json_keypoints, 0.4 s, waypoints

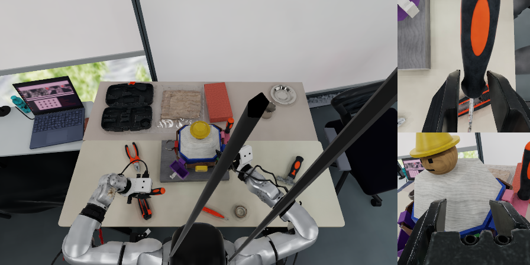R 353 -92 228, 78 60 -18, 56 -79 -23, 44. L 217 180 141, 0 -57 -82, -100 3 -3, 22. Camera -2 0 981, 49 -1 -87, -1 -100 0
{"right": {"points": [259.9, -164.1, 249.8, 335.1, -66.2, 235.8, 371.2, -117.2, 220.8]}, "left": {"points": [216.7, 247.9, 239.9, 196.5, 180.3, 140.6, 238.1, 179.0, 141.8]}}

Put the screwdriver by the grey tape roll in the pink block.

{"right": {"points": [212.4, -135.9, 245.6, 248.3, -17.3, 255.2, 298.5, -47.9, 229.2]}, "left": {"points": [239.2, 171.6, 265.7, 243.6, 73.5, 196.1, 263.1, 77.4, 194.6]}}
